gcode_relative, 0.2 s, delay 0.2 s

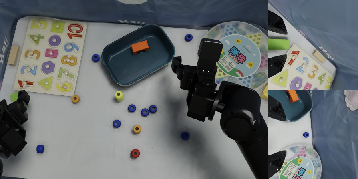R 501 -141 133, 69 -6 -72, -8 -100 0, 73. L 339 444 61, 56 42 -72, 60 -80 0, 51. Camera 193 16 878, 25 2 -97, 10 -100 0

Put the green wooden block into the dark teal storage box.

T1 G91 G1 X0.0 Y0.0 Z0.0 A0.0 B0.0 C0.0 S73.2
T2 G91 G1 X0.6 Y1.0 Z-11.0 A0.0 B0.0 C0.0 S51.1
